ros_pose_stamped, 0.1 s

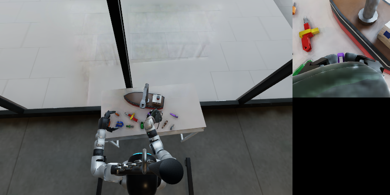R 374 -53 52, 45 50 -74, 69 -72 -7, 13, tips -28 76 130, -23 90 127, -57 44 58. L 312 179 132, 29 -91 -28, 91 17 37, 94, tips 32 22 120, 31 130 126, 50 34 46. Camera 26 -8 1100, 42 -2 -91, -2 -100 1
right_pose: {position: {x: 0.3742, y: -0.0532, z: 0.0516}, orientation: {x: -0.870, y: -0.336, z: -0.320, w: 0.164}}
right_gripper: {position: 0.0130}
right_thumb: {thumb_x: -0.0280, thumb_y: 0.0762, thumb_z: 0.1296}
right_index: {index_x: -0.0227, index_y: 0.0901, index_z: 0.1273}
right_middle: {middle_x: -0.0572, middle_y: 0.0439, middle_z: 0.0577}
left_pose: {position: {x: 0.3124, y: 0.1789, z: 0.1324}, orientation: {x: 0.592, y: 0.540, z: -0.250, w: 0.544}}
left_gripper: {position: 0.0940}
left_thumb: {thumb_x: 0.0321, thumb_y: 0.0218, thumb_z: 0.1195}
left_index: {index_x: 0.0315, index_y: 0.1298, index_z: 0.1260}
left_middle: {middle_x: 0.0497, middle_y: 0.0342, middle_z: 0.0463}

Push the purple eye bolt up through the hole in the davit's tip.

right_pose: {position: {x: 0.3731, y: -0.0615, z: 0.0929}, orientation: {x: -0.828, y: -0.337, z: -0.391, w: 0.221}}
right_gripper: {position: 0.0000}
right_index: {index_x: -0.0230, index_y: 0.0908, index_z: 0.1276}
